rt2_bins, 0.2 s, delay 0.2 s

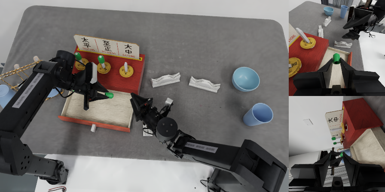R 274 33 181, 73 68 -8, -19 8 -98, 38. L 292 138 164, 3 -74 -67, -98 -16 14, 22. Camera -1 -8 876, 38 0 -92, 5 -100 2

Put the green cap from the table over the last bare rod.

0 128 128 128 128 128 128 145 130 124 129 123 127 129 243
